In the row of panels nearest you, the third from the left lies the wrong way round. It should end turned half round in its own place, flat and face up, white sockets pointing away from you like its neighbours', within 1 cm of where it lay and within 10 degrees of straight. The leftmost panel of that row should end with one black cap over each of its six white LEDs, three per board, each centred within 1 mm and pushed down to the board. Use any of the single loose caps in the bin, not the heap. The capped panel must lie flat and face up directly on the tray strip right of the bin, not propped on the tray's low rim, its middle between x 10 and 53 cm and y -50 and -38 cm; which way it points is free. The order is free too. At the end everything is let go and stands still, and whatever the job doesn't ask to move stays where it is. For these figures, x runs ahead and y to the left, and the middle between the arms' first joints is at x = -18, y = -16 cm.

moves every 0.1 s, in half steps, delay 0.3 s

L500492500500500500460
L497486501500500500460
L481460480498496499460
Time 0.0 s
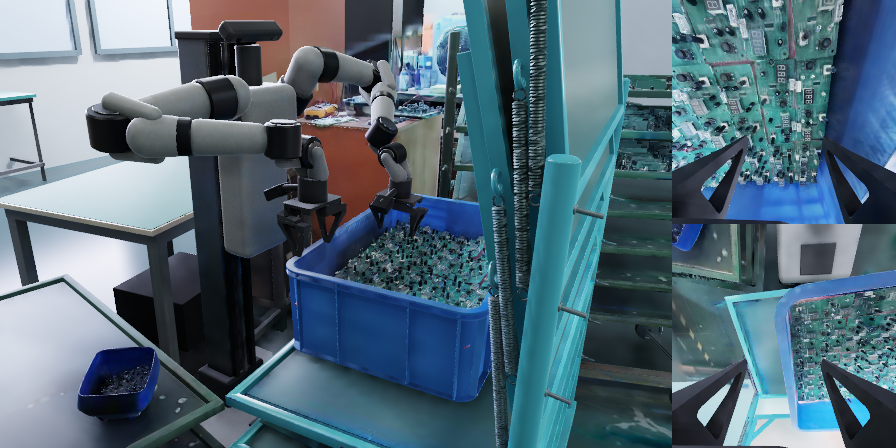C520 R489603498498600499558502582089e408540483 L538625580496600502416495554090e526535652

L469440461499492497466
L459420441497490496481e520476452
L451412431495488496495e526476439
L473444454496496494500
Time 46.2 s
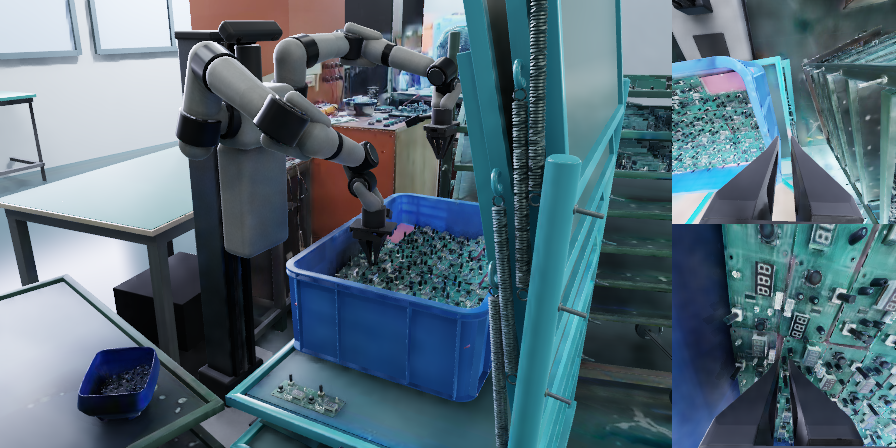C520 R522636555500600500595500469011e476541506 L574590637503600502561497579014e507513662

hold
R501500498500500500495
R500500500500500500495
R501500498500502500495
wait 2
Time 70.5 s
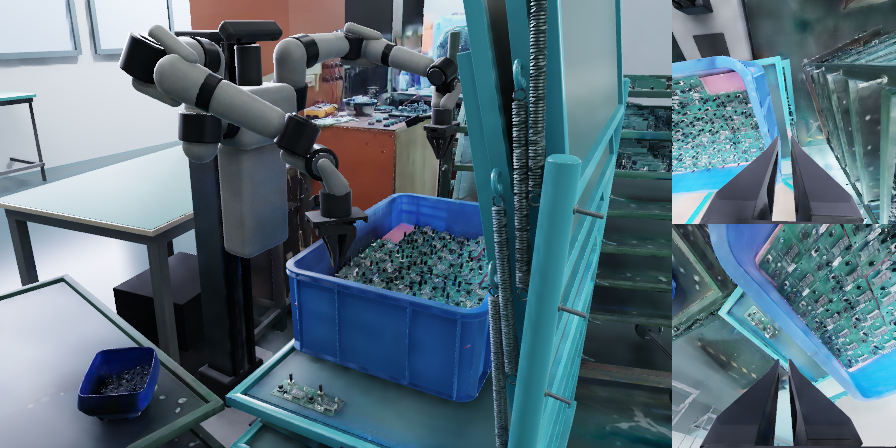C520 R504606485502600496595499531010e425514494 L574590637503600502561497579014e507513662

R619550591503516495500e614546511
R614550606503518495500e613550522
R605548620503520495500e611552532
R594544634504520495500e606554543
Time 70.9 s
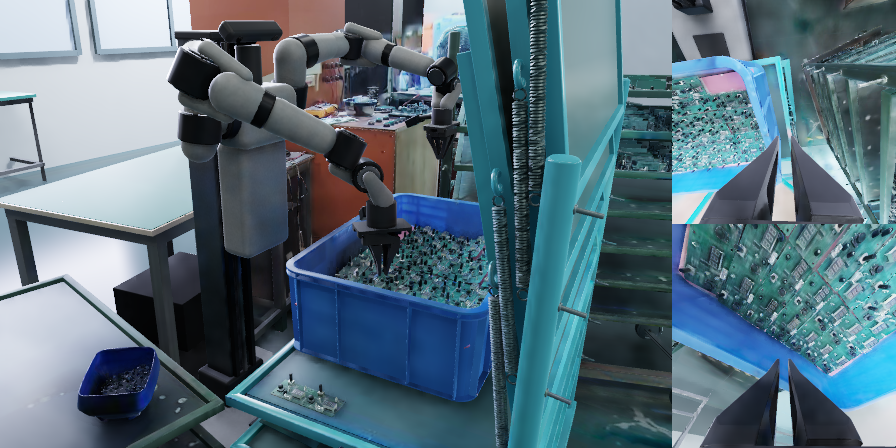C520 R526615494504600494599497517010e445520493 L574590637503600502561497579014e507513662

R580538641506520496500e597552552
R564530642507518499500e587548559
R548524642506518501500e577544562
R536516636506518501500e565540564
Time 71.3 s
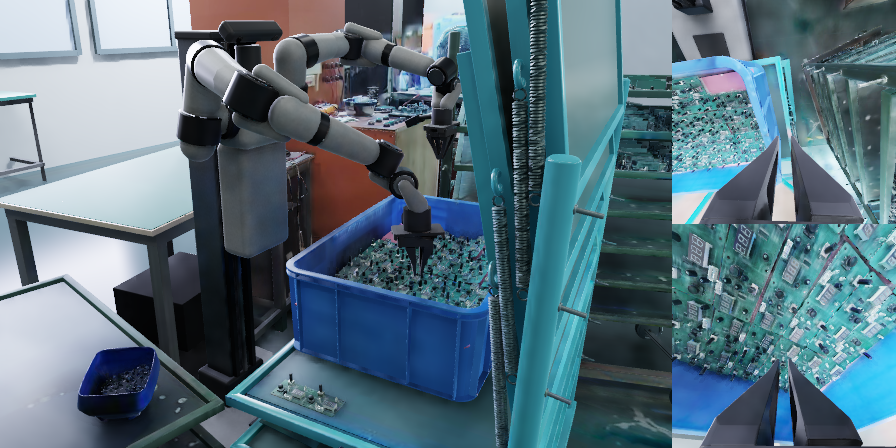C520 R545624515504600493600495499010e466530500 L574590637503600502561497579014e507513662

R522512627506514501500e553534560
R514506611505512503500e543526555
R509502590504512502500e533520547
R505498571504508502500e523514535
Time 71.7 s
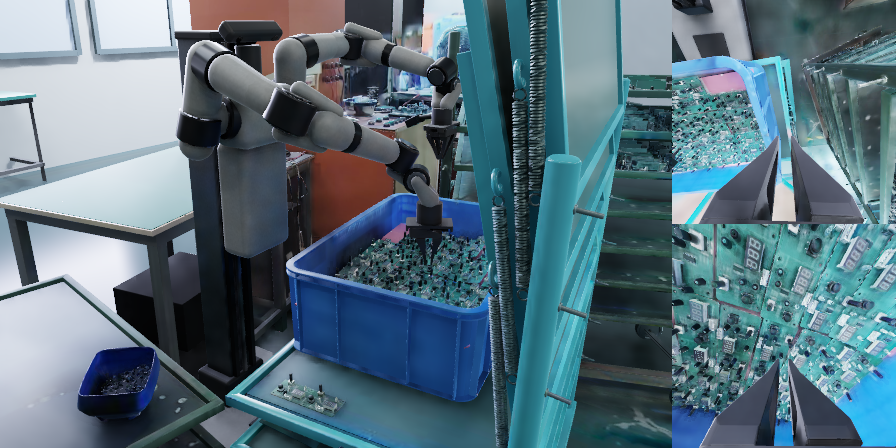C520 R553629541502600495599497485010e481538511 L574590637503600502561497579014e507513662

R503498546e513508519
R504498520e506504507
R503498504
R504498502
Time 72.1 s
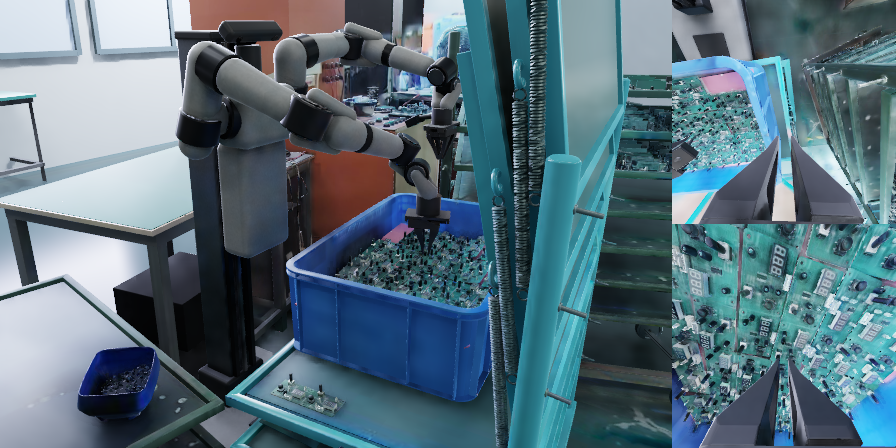C520 R554629556500600497598499479010e487542520 L574590637503600502561497579014e507513662

R503498504
R503498504
R503498504
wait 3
R500502500
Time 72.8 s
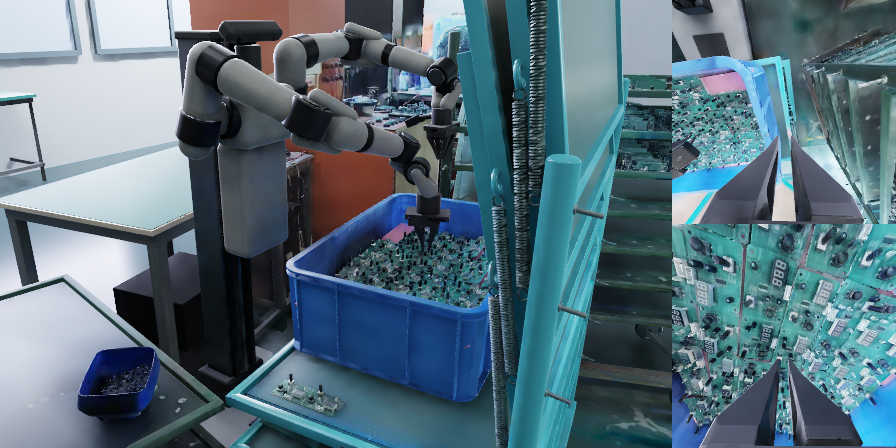C520 R554629558500600497598500478010e487542521 L574590637503600502561497579014e507513662

R501506498
R501510498
R502512496
R500512496
R502510496
R501510498
R501512498
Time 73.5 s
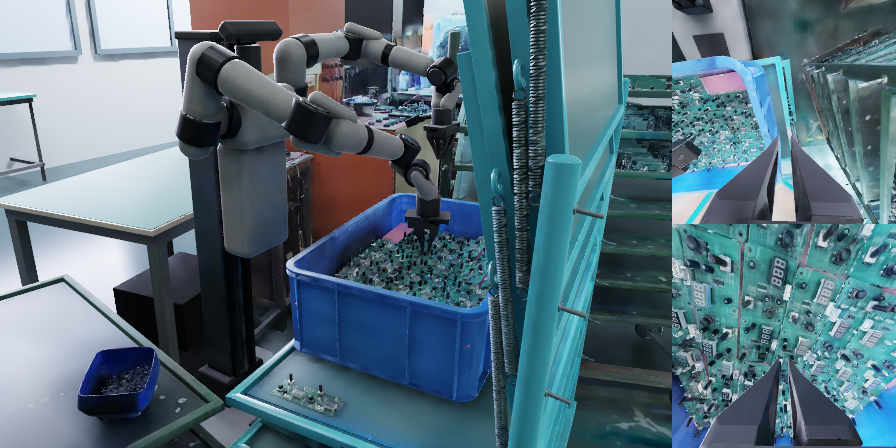C520 R554630558500600498597500477010e487543520 L574590637503600502561497579014e507513662

R499512502
R500514500
R500510500
R501506498
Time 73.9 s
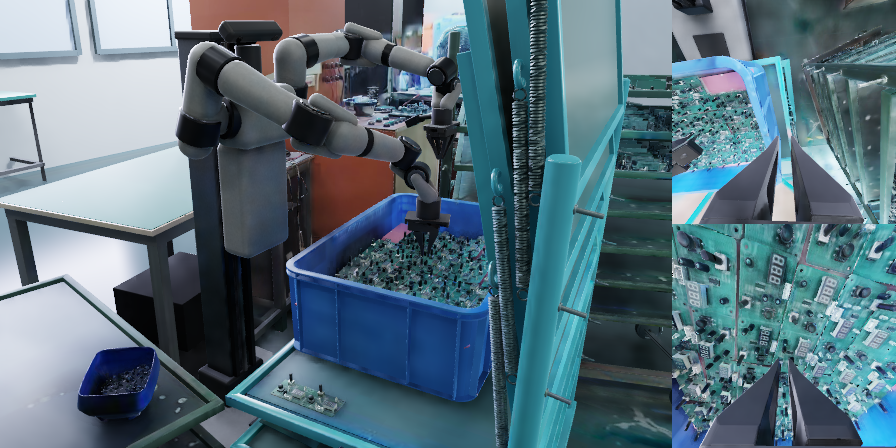C520 R554632557499600498597500476010e487544520 L574590637503600502561497579014e507513662

hold
hold
hold
hold
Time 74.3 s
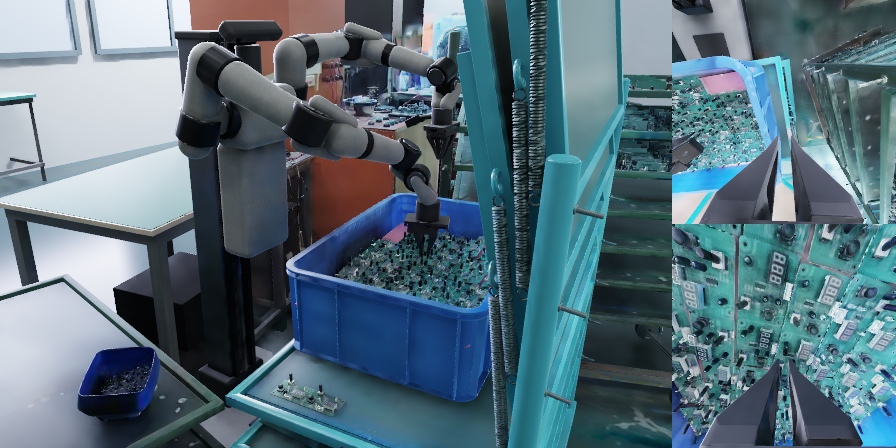C520 R554633557499600499597501476010e487545521 L574590637503600502561497579014e507513662

hold
hold
hold
R502504501
R502508501
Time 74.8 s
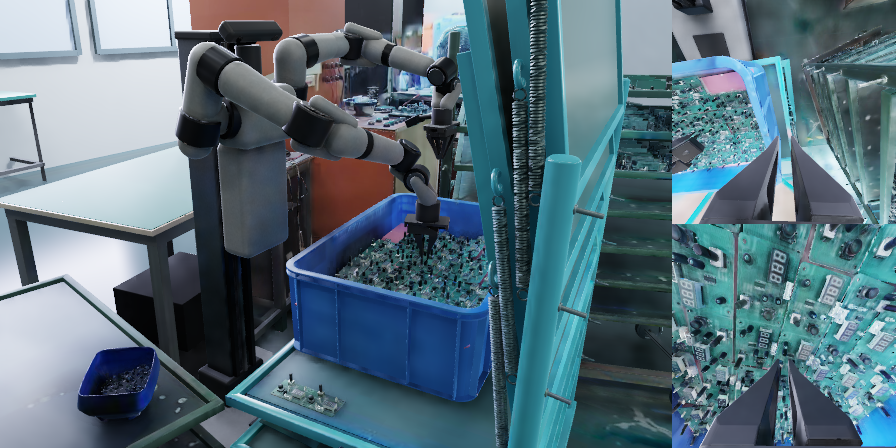C520 R554633557500600498597500477010e487545521 L574590637503600502561497579014e507513662

R500510500
R499512502500502500500
R500508500
R499506502
R499508497
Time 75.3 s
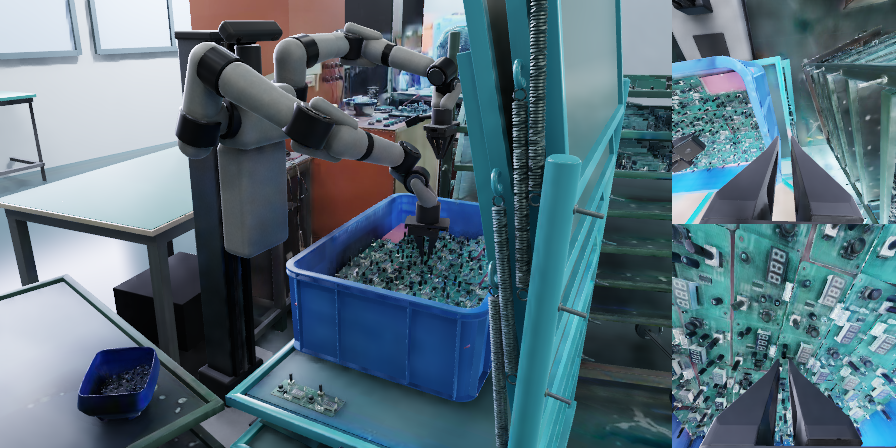C520 R554635557500600498597500477010e488546521 L574590637503600502561497579014e507513662

R499510497
R499510497
R500504500
hold
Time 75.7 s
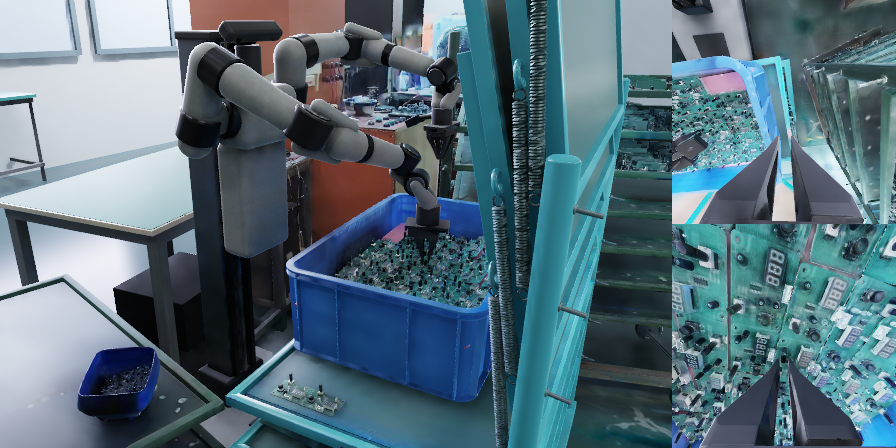C520 R554636557500600498597499477010e488547521 L574590637503600502561497579014e507513662

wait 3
R498500499500500500495
R500500500500500500495
R499500497500500500495
R498500499
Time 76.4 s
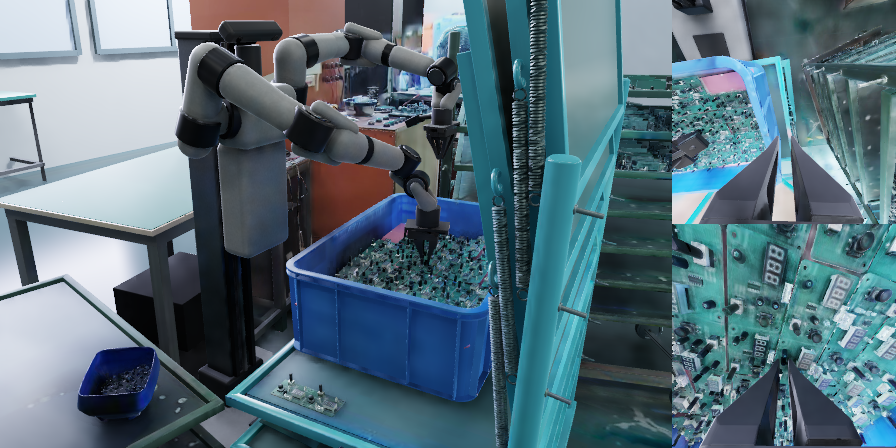C520 R554637557500600498597499477008e488548521 L574590637503600502561497579014e507513662

hold
hold
R501500498500500500505
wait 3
R500460500
R500420500
R503434499
R505472498
R495500497
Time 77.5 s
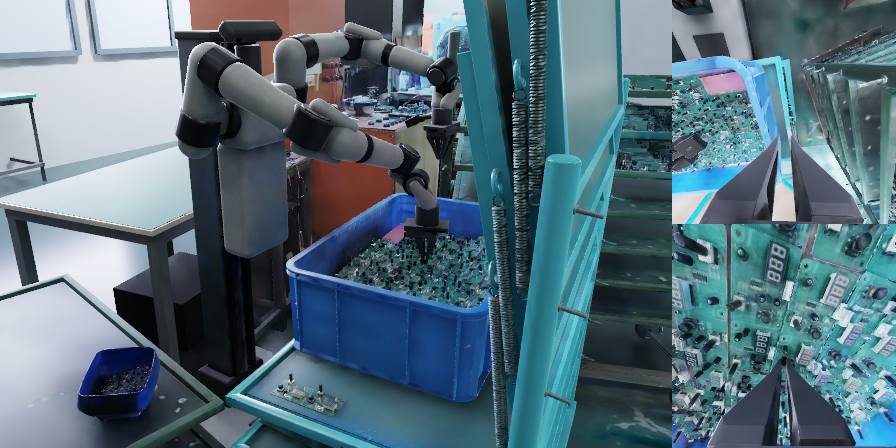C520 R554633557500600497597499478005e487546521 L574590637503600502561497579014e507513662

R494502499
R493502501
R493502501
R496500500
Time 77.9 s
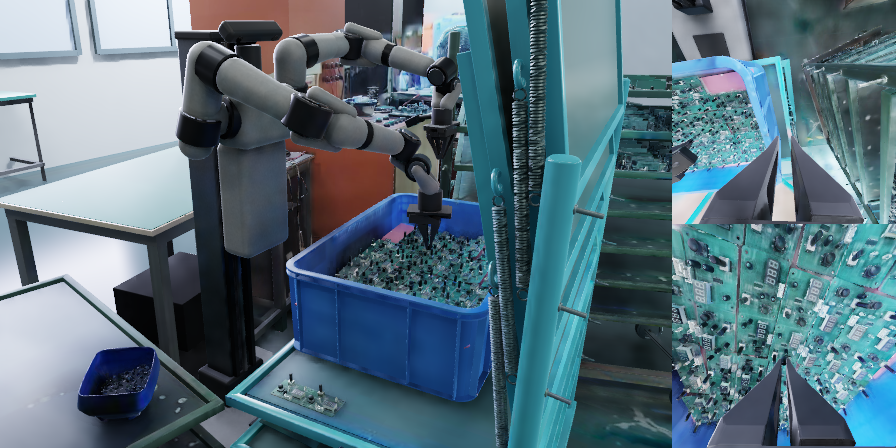C520 R556627557502600497597497478005e487541520 L574590637503600502561497579014e507513662

hold
hold
hold
hold
R502500496e499500497
